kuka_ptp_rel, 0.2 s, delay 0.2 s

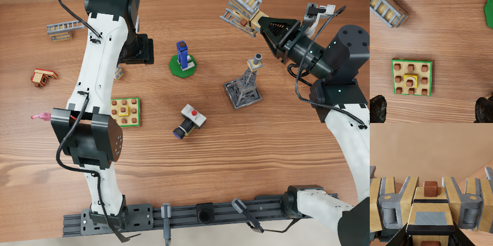R joints -1 73 54 13 -45 66, 392 -150 330, 73 68 -6, 18 -27 -95, 31. L joints -12 118 120 -88 -2 -11, 397 173 199, 10 5 -99, 1 -100 -5, 67. Camera -4 50 883, 31 -1 -95, -7 -100 -1

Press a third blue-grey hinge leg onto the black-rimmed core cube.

R: PTP_REL {A1 -0.01, A2 -0.32, A3 -0.45, A4 -0.19, A5 0.07, A6 -0.19}
R: GRIP(15.3)
L: PTP_REL {A1 2.11, A2 4.05, A3 3.34, A4 -0.22, A5 0.58, A6 -5.30}
L: GRIP(63.0)
